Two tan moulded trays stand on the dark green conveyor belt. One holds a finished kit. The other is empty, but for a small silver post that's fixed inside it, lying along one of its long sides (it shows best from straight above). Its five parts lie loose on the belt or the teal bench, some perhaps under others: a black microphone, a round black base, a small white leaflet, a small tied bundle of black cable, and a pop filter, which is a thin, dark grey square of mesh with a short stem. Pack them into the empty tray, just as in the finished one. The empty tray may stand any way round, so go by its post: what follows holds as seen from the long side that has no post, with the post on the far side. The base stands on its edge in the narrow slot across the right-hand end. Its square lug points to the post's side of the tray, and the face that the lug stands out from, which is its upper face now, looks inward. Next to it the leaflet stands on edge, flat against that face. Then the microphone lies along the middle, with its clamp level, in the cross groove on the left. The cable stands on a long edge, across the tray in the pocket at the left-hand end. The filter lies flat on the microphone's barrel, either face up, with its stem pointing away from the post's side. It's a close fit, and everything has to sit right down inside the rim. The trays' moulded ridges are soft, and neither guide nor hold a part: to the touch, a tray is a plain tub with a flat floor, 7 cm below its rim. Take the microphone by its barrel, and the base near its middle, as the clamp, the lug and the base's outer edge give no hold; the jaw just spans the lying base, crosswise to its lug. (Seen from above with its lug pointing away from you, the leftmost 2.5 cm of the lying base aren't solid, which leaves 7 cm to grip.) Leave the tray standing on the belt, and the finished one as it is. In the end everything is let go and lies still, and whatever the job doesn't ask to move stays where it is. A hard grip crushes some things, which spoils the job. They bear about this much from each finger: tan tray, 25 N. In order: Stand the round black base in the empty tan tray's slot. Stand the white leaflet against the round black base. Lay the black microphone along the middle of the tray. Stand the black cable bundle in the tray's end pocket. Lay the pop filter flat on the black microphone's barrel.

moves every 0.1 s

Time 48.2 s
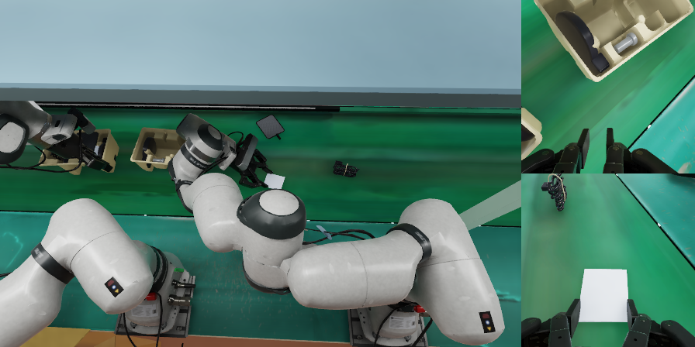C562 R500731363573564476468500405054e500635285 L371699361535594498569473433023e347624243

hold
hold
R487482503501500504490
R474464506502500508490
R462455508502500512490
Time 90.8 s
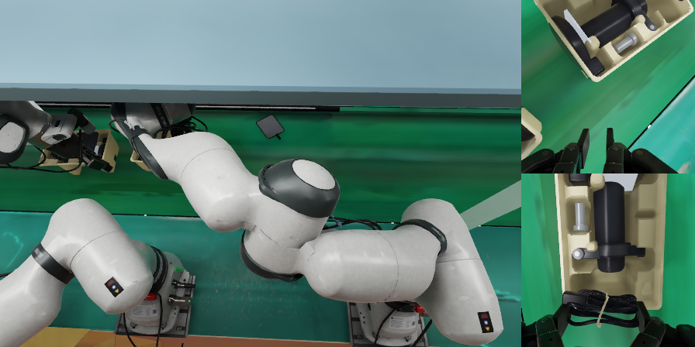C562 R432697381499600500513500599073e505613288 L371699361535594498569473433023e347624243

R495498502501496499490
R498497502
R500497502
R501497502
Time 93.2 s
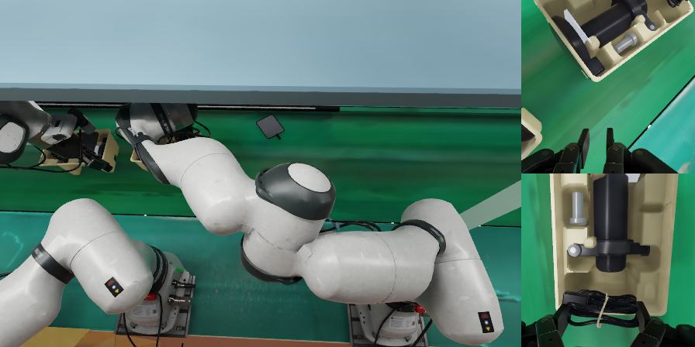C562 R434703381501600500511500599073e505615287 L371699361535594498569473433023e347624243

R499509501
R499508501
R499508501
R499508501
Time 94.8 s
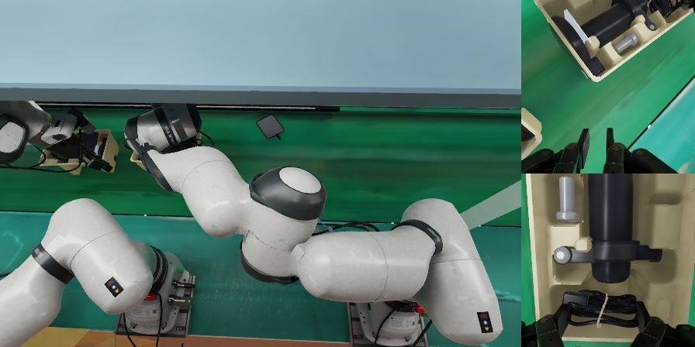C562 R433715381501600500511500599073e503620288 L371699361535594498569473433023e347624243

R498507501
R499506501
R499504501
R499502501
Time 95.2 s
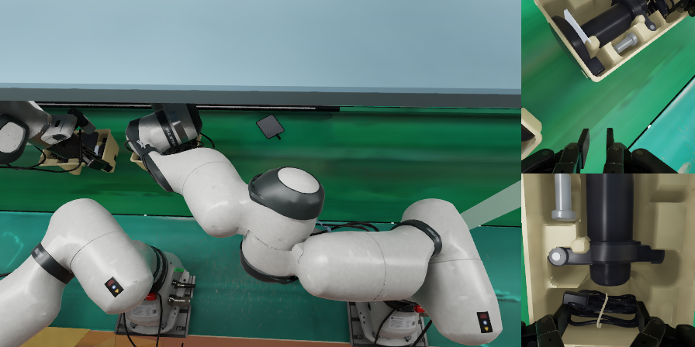C562 R433717382501600500511500599073e503621288 L371699361535594498569473433023e347624243

hold
hold
hold
hold
hold
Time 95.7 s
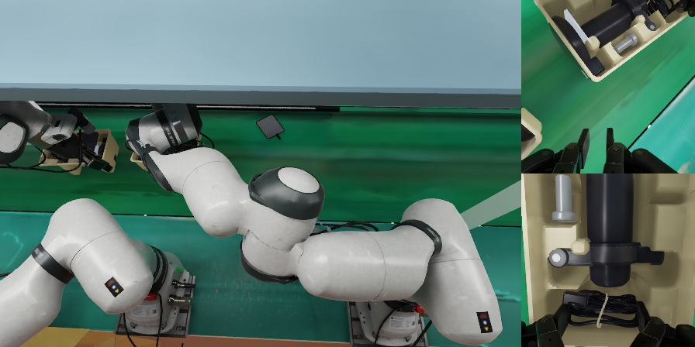C562 R433717382500600500511500599073e503621288 L371699361535594498569473433023e347624243

R500500500500501500514
R500500500500501500509
R500490500500500500509
R500481500
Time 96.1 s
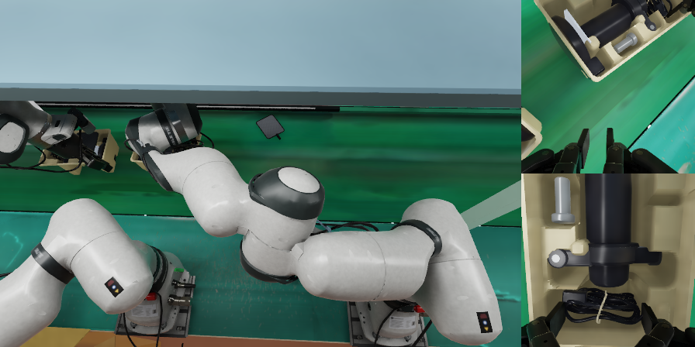C562 R433715382500600501511499599083e503620288 L371699361535594498569473433023e347624243

R500468498
R502464498 Le501494500
R502463498 Le501493500
R502479499
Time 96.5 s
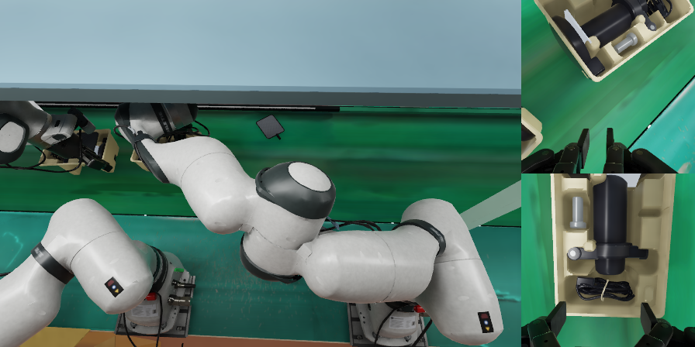C562 R432701382499600500511500599082e505614287 L371699361535594498569473433023e346623243

R510488495 L513500507502503501540
R518493493 L527500514503505501540
R523486490500501499500 L535501518503506501540
R516487491 L522501514502504501540
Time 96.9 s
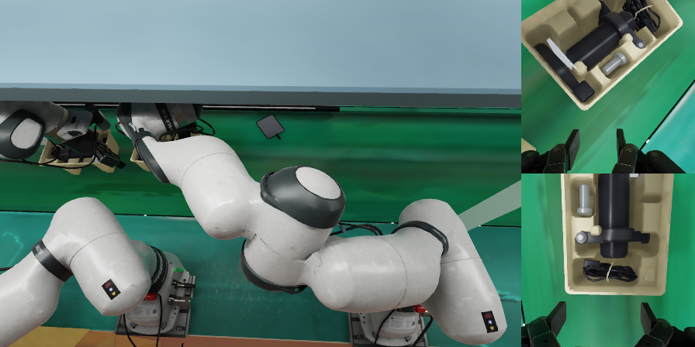C562 R438696379500600500512500599082e506609282 L381699366534594499564476427049e344623248

R517495492 L520502513502503501540
R522500492 L524502513503504501535
R527499489500501499500 L534503517503506501526
R518497490 L523502514502504501517
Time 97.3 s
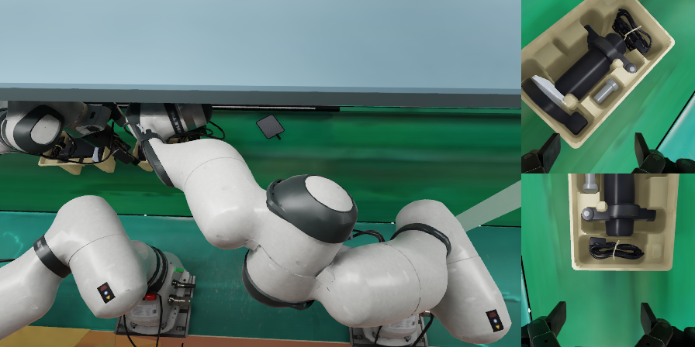C562 R446696376501600499512500599082e508604276 L392699371533594500559480422085e341623255

R517499492 L521503514502504501508
R520501493 L523503514503505501500
R525501489499501500500 L533503517503507501500
R516499491 L524503514502504501500
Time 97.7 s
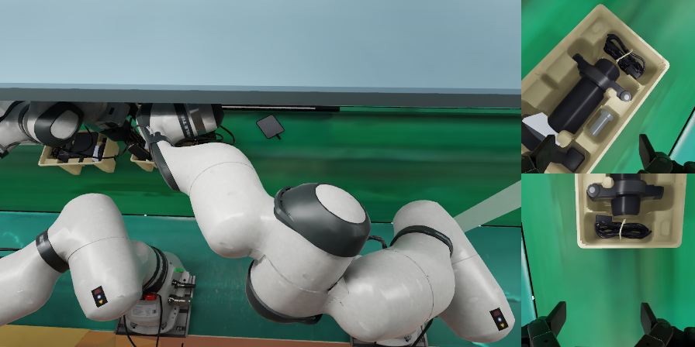C562 R454696373501600499513501599082e510601271 L403700377532595501553483417089e338623264

R515500492e502497487 L520503514502504501500
R519501493e502498486 L522504514503506500500
R523502489 L532504516503508500500
R514501492 L522503513501504501500
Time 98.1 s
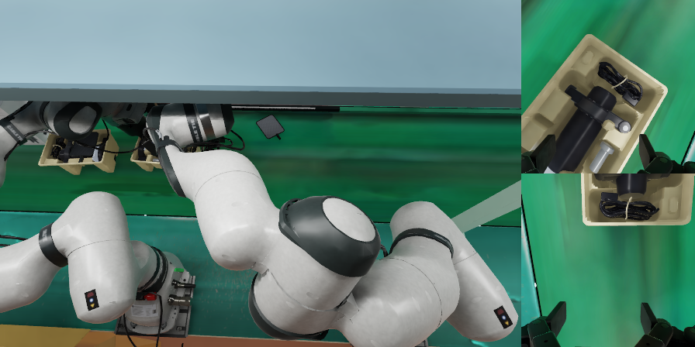C562 R461696370501600499513501599082e511599266 L413701382532595501545486412089e337624275

R513501493 L518503513501504501500
R517501493499501500500 L521504513502507501500
R522502490 L530505515502507500500
R520501489 L532505519502507501500
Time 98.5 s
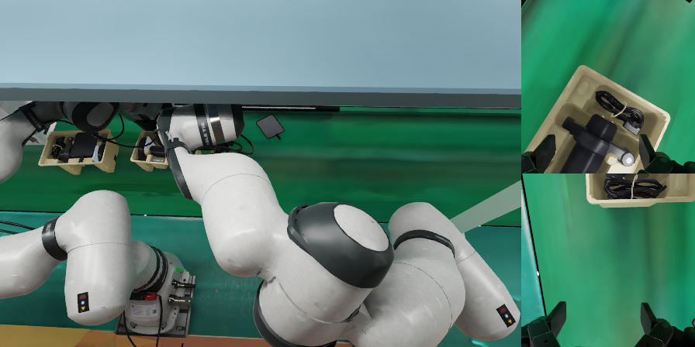C562 R468697367501600498514502599082e513596263 L423702387532595501537488408089e337624287

R520502489 L529505519503508501500
R518502491500501499500 L524505514502507500500
R519502491 L525505514502508500500
R519501491 L527505517503509500500
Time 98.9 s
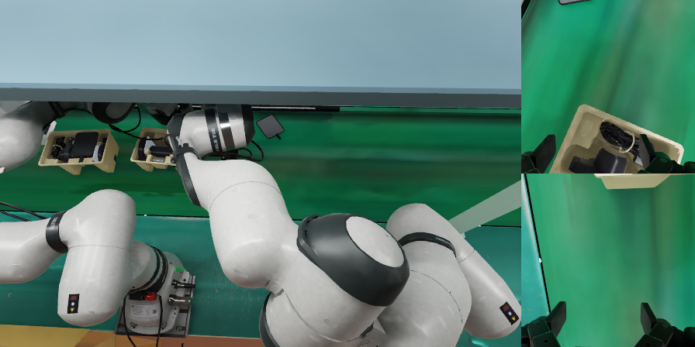C562 R475698364502600498515502599082e516594259 L434704393531595500526491404089e339625301

R518501492 L524505514502507500500
R517501492 L525506514501507500500
R518502491499501500500 L524506516502509500500
R515502492 L520505512502507500500
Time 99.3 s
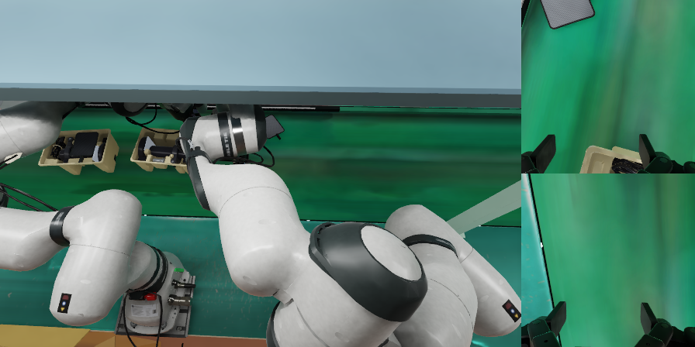C562 R483699361502600497516502599082e518592255 L445706399531595498514494401089e342626313

R514501492 L523506513502507500500e512498526
R516501491 L524505514503509500500e514498527
R522502489500501501500 L529507516503511500500
R521501489 L532508517502511501500
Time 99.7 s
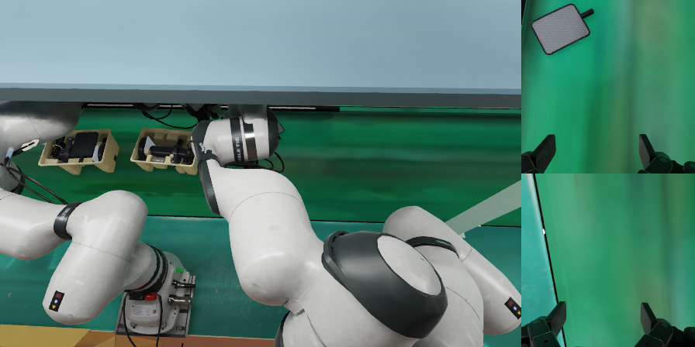C562 R490700358502600497516502599082e521590252 L456709404531595497500497400089e348627324

R519500490 L529508517502511500500
R518501491500501500500 L525507515502511500500
R516501491 L523507514502511500500
R517501491501501500500 L523507513503511500500e521498523
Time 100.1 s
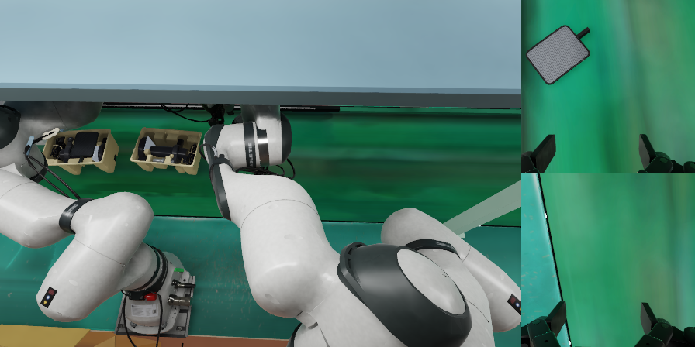C562 R497700354502600498518502598082e524589248 L467711409531595495483500401089e356630335

R516501491 L524507513503511501500e522496522
R515501491500501501500 L522506512503511501500
R514500492 L521505512502511501500
R515500493500501501500 L520506511502510501500
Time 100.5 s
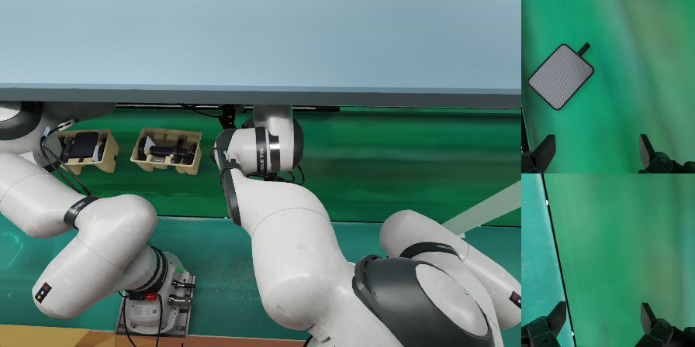C562 R503700352501600498519502598082e527588244 L476714413529596494467504406089e364630343

R514500493 L519506510502510501500
R513501492501501500500 L519505510503511501500
R512501493 L518505511503511502500e522495515
R512501493501501501500 L517505510503511502500e523494514
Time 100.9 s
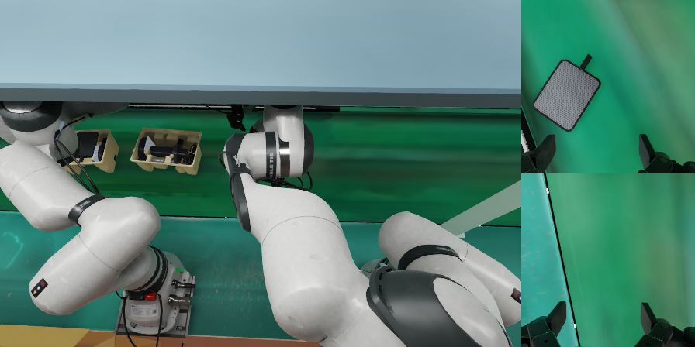C562 R508700349501600499520501598082e529587241 L483717417526596493452506412089e372631350

R511501494 L517504510503511503500
R511500494501501500500 L516502509503511503500
R506500496 L514504508502510503500
R502500498 L514504508503510503500
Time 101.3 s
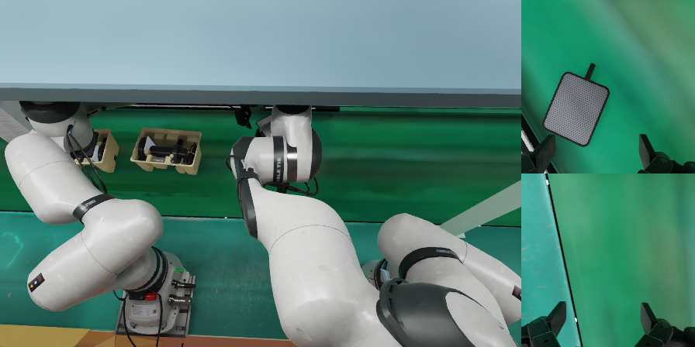C562 R512700348500600500521500598082e531587239 L490718420521598493439507421089e381630354

L514503509503511504500
L514502508504511505500
L513501508504511505500
L511501507504510505500
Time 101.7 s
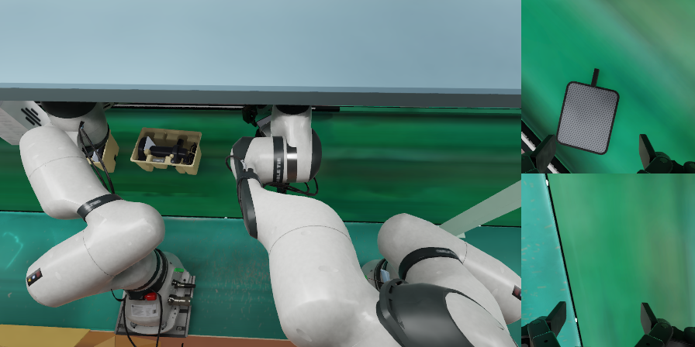C562 R512700348500600500521500598082e531587239 L496719422514599495426507433089e390629358

L506500506502506504500
L506500505502505504500
L506499505502507504500
L507499505503507504500
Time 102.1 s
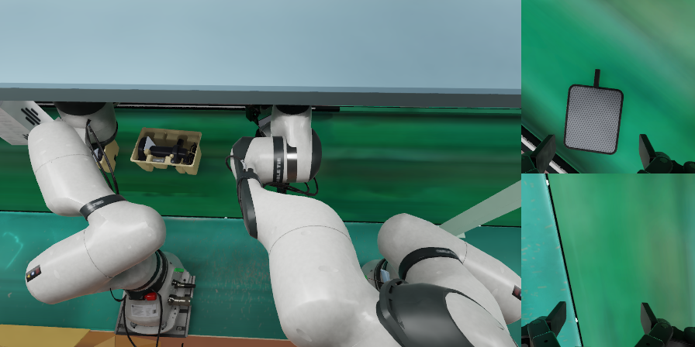C562 R512700348500600500521500598082e531587239 L498720423508600496420504440089e395628360

L504499504502504503500
L503499504502504503500
L504499505502505504500
L507499505503506506500
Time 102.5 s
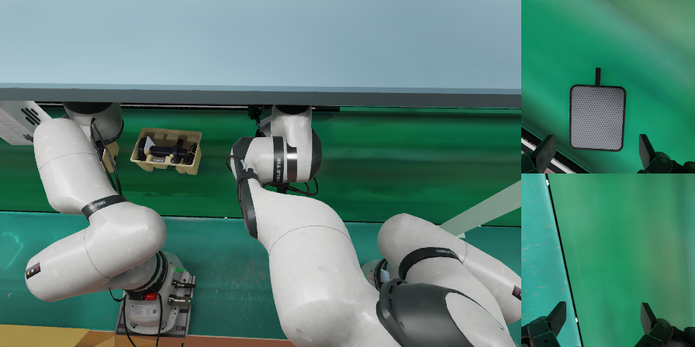C562 R512701348500600500521500598082e531587239 L500720424503600498416501446089e399628360

L507498503503505505500
L502498503
L497499503e496504500
L497500502e495505500
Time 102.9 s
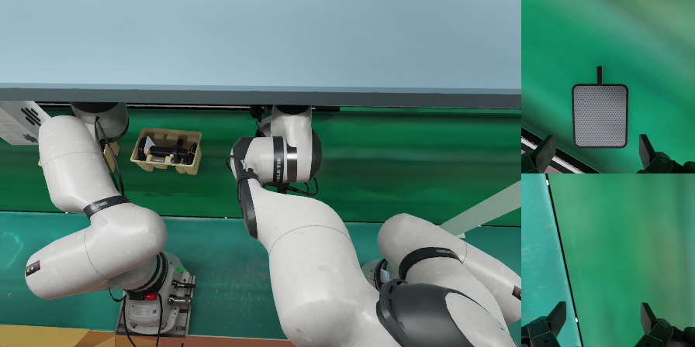C562 R512701348500600500521500598082e531587239 L501720425500600500414499449089e402627361

hold
hold
L500498502
hold
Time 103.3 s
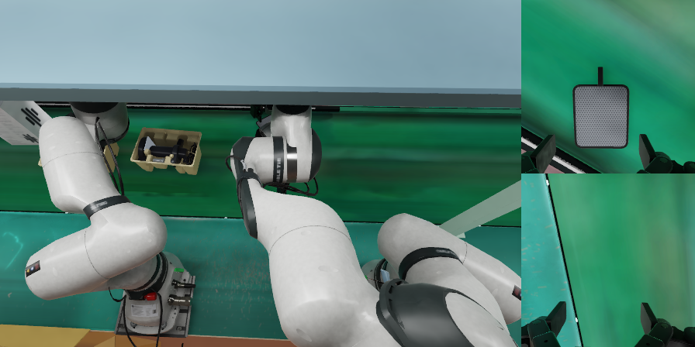C562 R512701348500600500521500598082e531587239 L501719425500600500414500449089e402628361

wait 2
L501512499
L501523499500499499500
L501520499
L501515500
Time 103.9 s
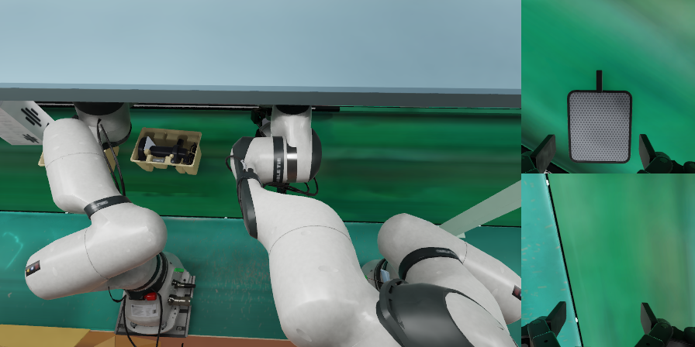C562 R512701348500600500521500598082e531587239 L501726424501600500414500448089e402632362

L499511501
L500515499
L502513500
L501509501
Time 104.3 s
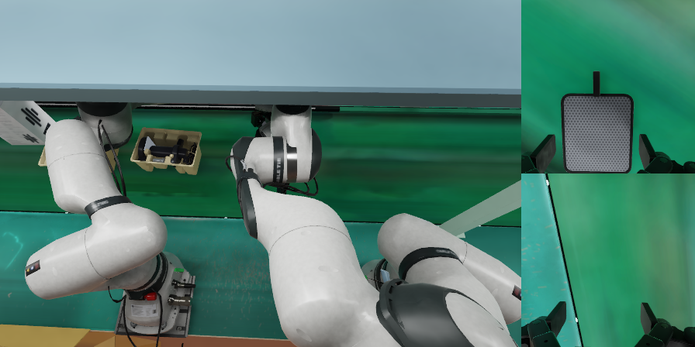C562 R512701348500600500521500598082e531587239 L501731424500600500414500448089e403634362

L500507502
L501508500
L501508501
L501505501
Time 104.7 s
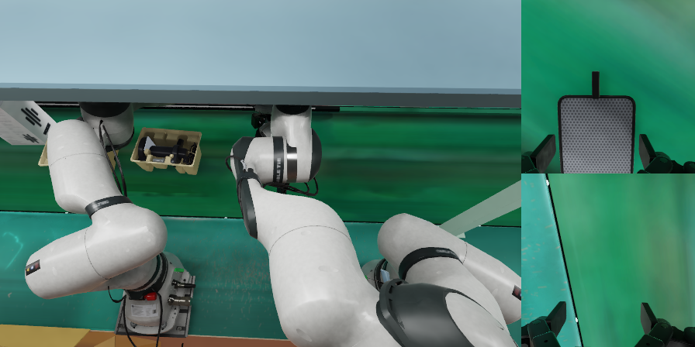C562 R512701348500600500521500598082e531587239 L501734424500600500414500448089e403635362

L501505501
L500506501
L500505501500499500460
L501503501500499500460
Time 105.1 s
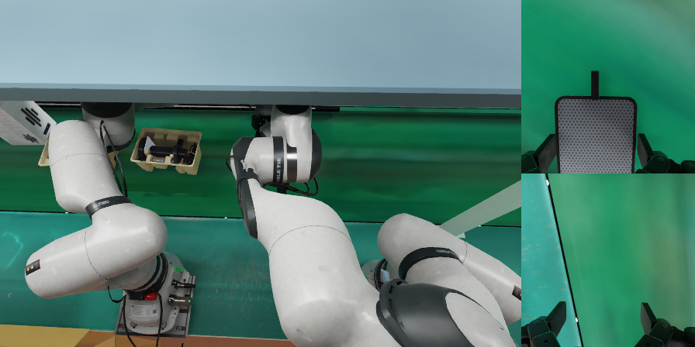C562 R512701348500600500521500598082e531587239 L501736424500600500415500448084e403636362

L501500500500500500460
L500501500500500500460
L500501500500500500460
L500501500500500500460
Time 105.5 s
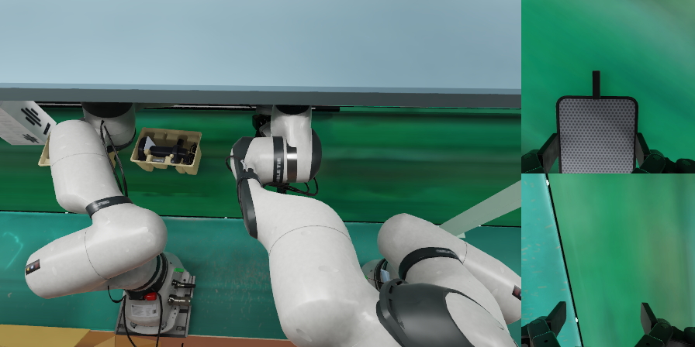C562 R512701348500600500521500598082e531587239 L501736424500600500415500448081e402635362

L491481495502497495490
L482462490503494491490
L468456483505491487490
L464467479505489485490
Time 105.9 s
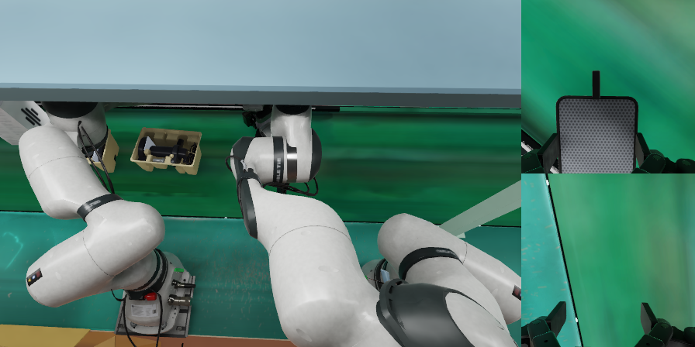C562 R512701348500600500521500598082e531587239 L493722421513599506422514439081e386629356

L471482478505490485490
L473483481504490487490
L483486488503493491490
L483485488503493491490
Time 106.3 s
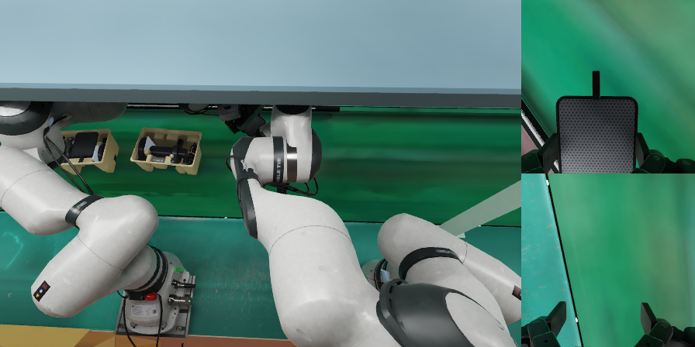C562 R512701348500600500521500598082e531587239 L483716415529595513434530431081e365628343

L480484487504490490490
L480486488504492492490
L475483486504490493490
L478479488504487492490
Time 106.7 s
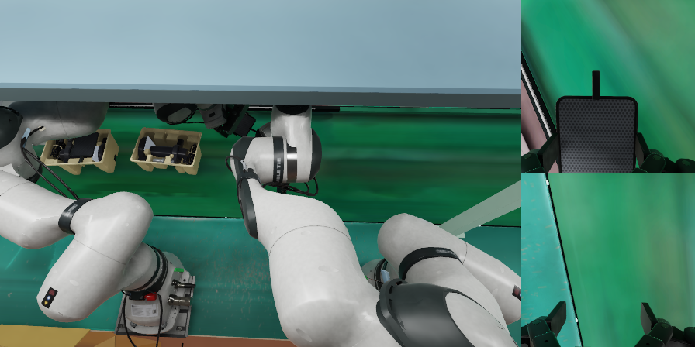C562 R512701348500600500521500598082e531587239 L475710410538590523450541423081e353628331

L473474487506484493490
L466476485505482496490
L468479487505481499490e484476462
L473480489504481500490e491475469
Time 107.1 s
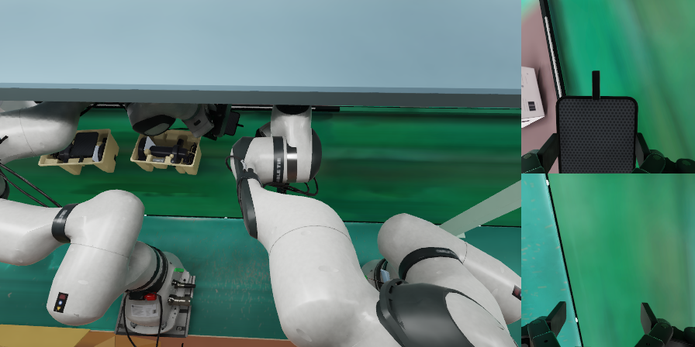C562 R512701348500600500521500598082e531587239 L462701406534585539474548416081e344623315

L473484490504481501490
L470485490503482501490
L469489488502482501490
L470490489501482500490
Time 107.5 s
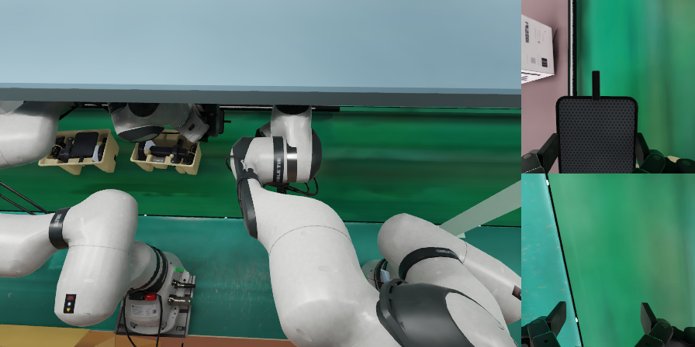C562 R512701348500600500521500598082e531587239 L450695402522584549498551414081e341616303

L473493489500482499490
L474495490499482498490
L474498490498482498490
L475499490496482497490
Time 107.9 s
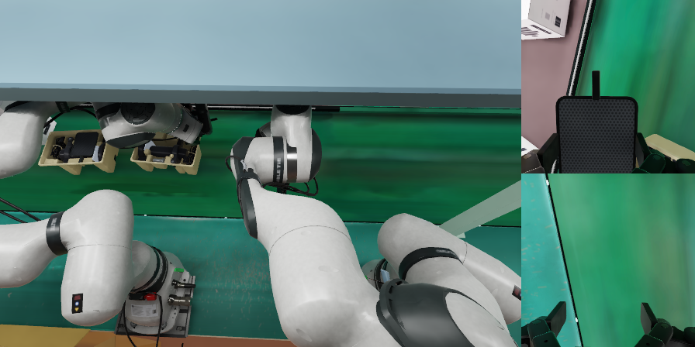C562 R512701348500600500521500598082e531587239 L439694398511585552523548415081e340614293

L477500489495483496490
L478501491494483495490
L480503490494483495490
L481503490493484495490
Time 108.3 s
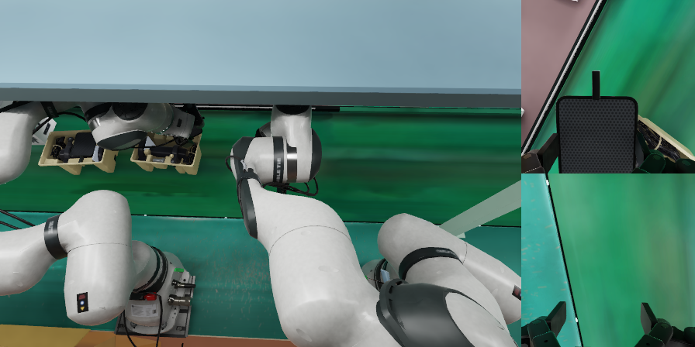C562 R512701348500600500521500598082e531587239 L429695395505589546548538421081e339614286

L483503491493484495490
L483504491493483495490
L484505492492483495490e501496494
L485506492492484495490
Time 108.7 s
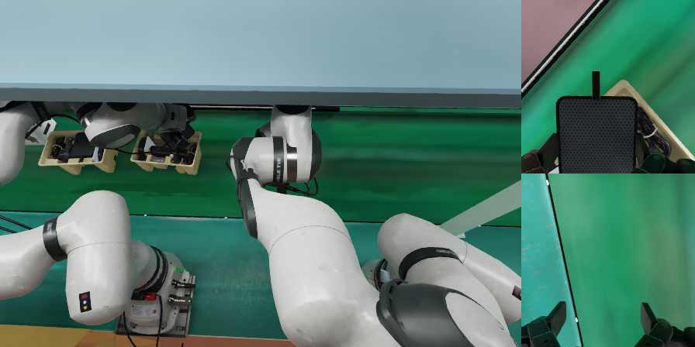C562 R512701348500600500521500598082e531587239 L423698392502593537569526432081e339614283

L484505494492484496490
L485506493491484496490
L487507493491485496490
L487507494491485497490
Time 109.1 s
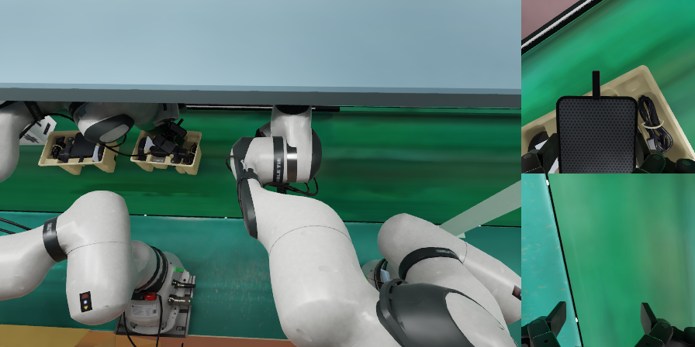C562 R512701348500600500521500598082e531587239 L416700389500597525585513448081e339614283

L489507494492485497490
L490506495492486498490
L490507495492487498490
L490507494491487498490
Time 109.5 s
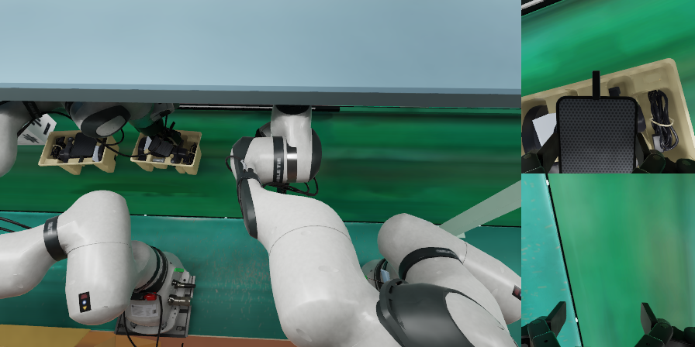C562 R512701348500600500521500598082e531587239 L411703387500599514594505467081e340613284

L495504497495492499490
L496503498496494500490
L496504496495493500490
L494505496494492499490
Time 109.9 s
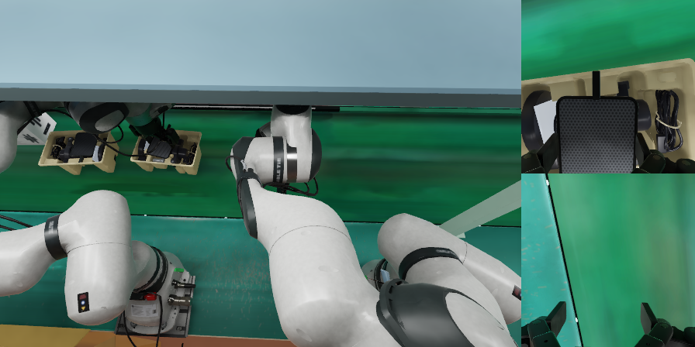C562 R512701348500600500521500598082e531587239 L409705385500600507597502477081e340612286

L497502499497496499490
L498502498497496500490
L496503497496494500490
L494504497495492500490
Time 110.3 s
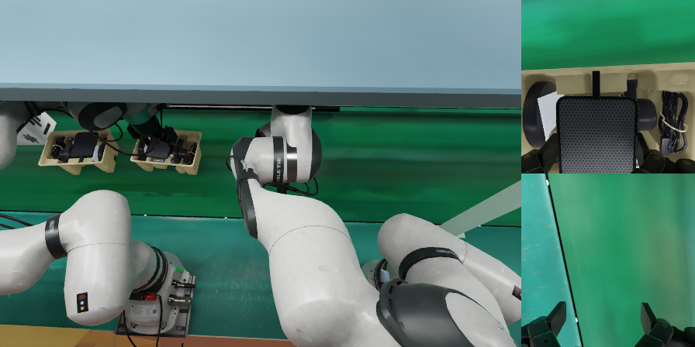C562 R512701348500600500521500598082e531587239 L407706385500600502599500486081e340612287

L497503498496495500490
hold
hold
hold
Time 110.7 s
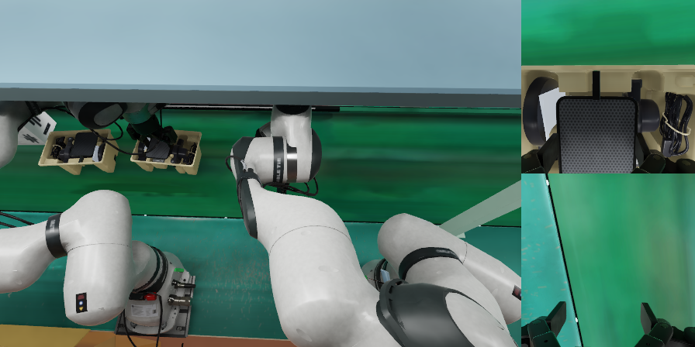C562 R512701348500600500521500598082e531587239 L407707384500600500599500488081e340612289

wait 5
L500501499
L500503499500498500490
L500506499
L501508500
